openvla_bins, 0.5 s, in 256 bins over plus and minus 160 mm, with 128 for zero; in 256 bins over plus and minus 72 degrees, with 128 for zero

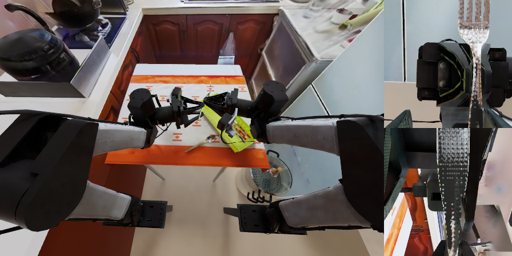R 52 -90 458, -96 -21 15, -2 -51 -86, 8. L 27 -62 462, 98 -16 10, -1 -55 -84, 45. Camera 558, -2 -49 -87

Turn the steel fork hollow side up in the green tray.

128 128 128 128 128 128 0 126 125 124 128 128 128 117
